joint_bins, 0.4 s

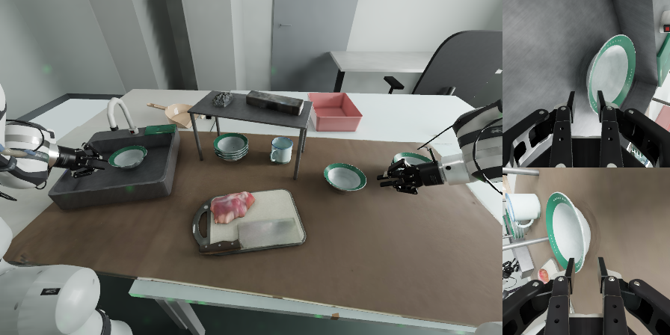R joints -7 7 -10 -135 71 122 -44, 532 -384 76, 31 73 -60, -24 -55 -80, 30. L joints 7 8 28 -130 -72 135 27, 520 695 81, 63 -29 -72, 66 -30 69, 31. Camera -73 3 623, 75 11 -65, 12 -99 -2

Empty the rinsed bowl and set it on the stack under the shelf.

128 128 128 128 128 128 128 87 131 140 126 129 94 117 156 89
